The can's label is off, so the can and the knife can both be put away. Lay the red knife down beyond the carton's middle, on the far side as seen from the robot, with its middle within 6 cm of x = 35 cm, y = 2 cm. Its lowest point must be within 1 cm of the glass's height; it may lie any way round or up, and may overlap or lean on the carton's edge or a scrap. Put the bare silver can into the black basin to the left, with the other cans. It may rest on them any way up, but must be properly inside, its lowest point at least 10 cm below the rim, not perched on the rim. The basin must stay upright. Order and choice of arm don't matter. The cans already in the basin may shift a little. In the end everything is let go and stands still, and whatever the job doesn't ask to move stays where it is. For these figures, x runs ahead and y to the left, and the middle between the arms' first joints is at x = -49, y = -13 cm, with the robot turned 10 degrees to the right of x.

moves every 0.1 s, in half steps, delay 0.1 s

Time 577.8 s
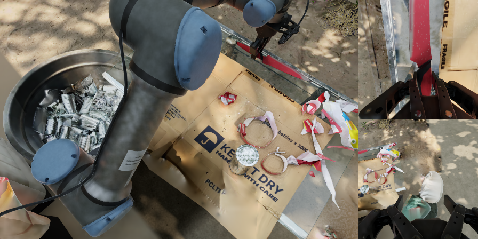C563 R594586207539587530559502419088 L574680410500600499433499426034

hold
hold
hold
L500516500
L500536500
L499550498
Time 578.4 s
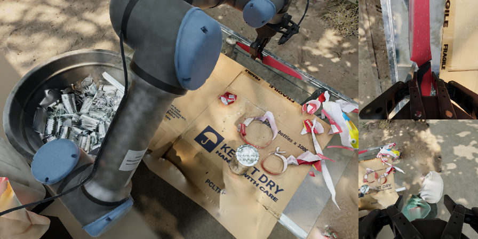C563 R594586207539587530559502419088 L574682410500600500433500426034

L500548500
L499538498
L499532498
L499518498500500500522
L500510500500500500522
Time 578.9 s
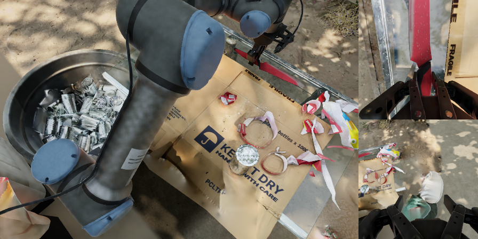C563 R594586207539587530559502419088 L574691410500600500433500426034

L500502500500500500522
L499502498500500500516
hold
hold
hold
